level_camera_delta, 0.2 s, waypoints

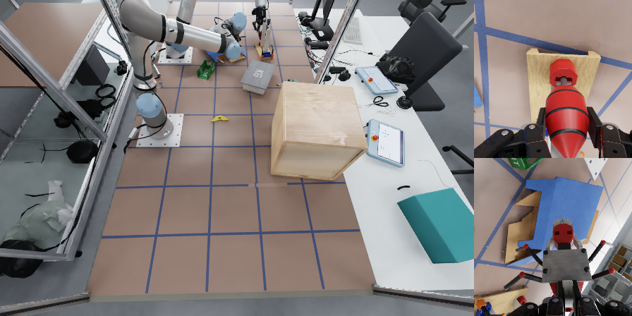R -19 713 1287, -13 63 77, -56 -69 47, 11. L 210 886 1592, 15 88 -44, 95 -2 30, 45. Camera 993, 2 87 49, 100 -2 0

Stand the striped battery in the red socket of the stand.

R500500500500500500489 L499504500500500500459
